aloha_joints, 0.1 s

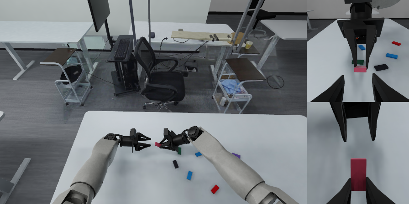R joints -24 -21 42 65 -2 -5 58, 567 13 91, 2 81 -58, 100 -6 -6, 20. L joints 22 16 -22 -45 19 -27 83, 574 84 114, 0 -100 -9, -100 0 0, 38. Torso joints -170. Base. Camera 159 61 887, 68 0 -73, 0 -100 0
[0.382, 0.282, -0.386, -0.786, 0.337, -0.471, 1.457, 0.42, -0.411, -0.361, 0.728, 1.141, -0.041, -0.087, 1.020, 0.22, -0.170, 0.000, 0.000, 0.000]

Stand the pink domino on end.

[0.383, 0.285, -0.405, -0.785, 0.354, -0.472, 1.453, 0.42, -0.410, -0.357, 0.727, 1.136, -0.041, -0.081, 1.025, 0.15, -0.170, 0.000, 0.000, 0.000]
